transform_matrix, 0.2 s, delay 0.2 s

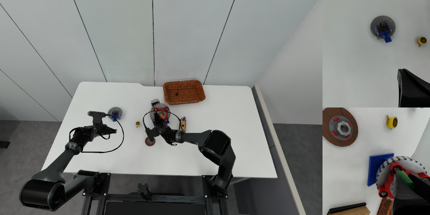R 327 3 120, 63 27 -73, 61 40 68, 18. L 260 287 173, 50 -4 -86, -8 -100 -1, 0. Camera -117 -13 1014, 52 -1 -85, 2 -100 2
right matrix: -0.474 0.614 0.630 0.327 0.876 0.401 0.268 0.003 -0.088 0.679 -0.728 0.120; gripper: 0.018
left matrix: 0.859 -0.084 0.505 0.260 -0.075 -0.996 -0.037 0.287 0.506 -0.006 -0.863 0.173; gripper: 0.000

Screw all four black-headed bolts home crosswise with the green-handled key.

right matrix: 0.084 0.774 0.628 0.328 0.912 -0.314 0.265 0.001 0.402 0.550 -0.732 0.122; gripper: 0.000
left matrix: 0.859 -0.085 0.505 0.260 -0.077 -0.996 -0.036 0.287 0.506 -0.007 -0.862 0.173
